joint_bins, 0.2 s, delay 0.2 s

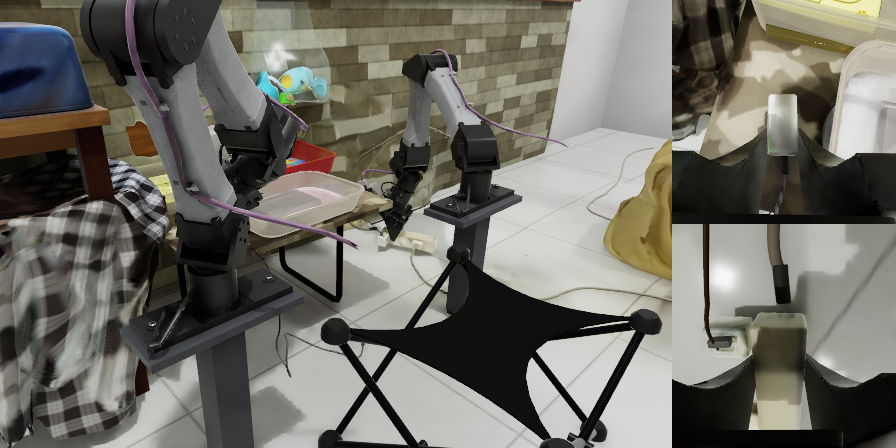R joints -28 149 64 7 -20 -51, 332 -449 41, 34 21 -92, 44 -90 -5, 41. L joints -59 69 21 -13 -52 -59, 210 182 307, 83 14 -54, 21 -98 6, 26. Camera -537 582 655, 67 -62 -40, -67 -74 1

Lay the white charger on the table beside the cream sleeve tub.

128 130 128 131 128 128 0 128 133 126 135 128 129 0
